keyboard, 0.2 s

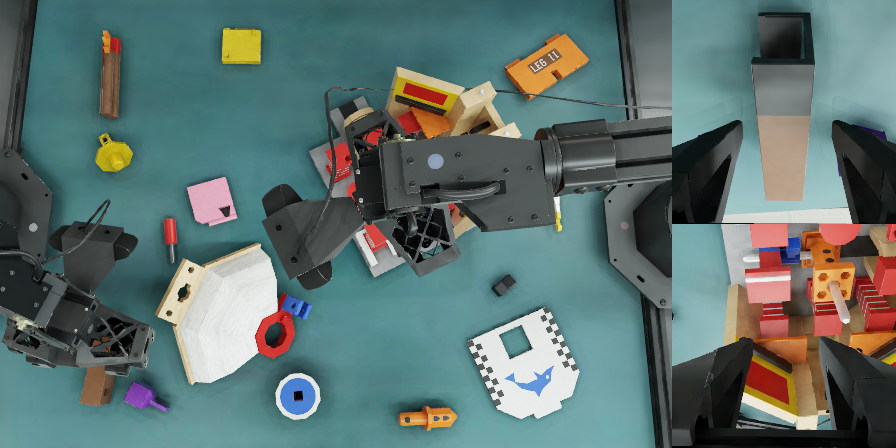R 90 601 155, 14 98 16, -44 -8 90, 37. L -268 749 -9, -4 97 -26, 99 0 -13, 48. Camera 784, 3 98 21, 100 -3 0

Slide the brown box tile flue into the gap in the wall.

R> x1 L> d1 f4 s1 x1
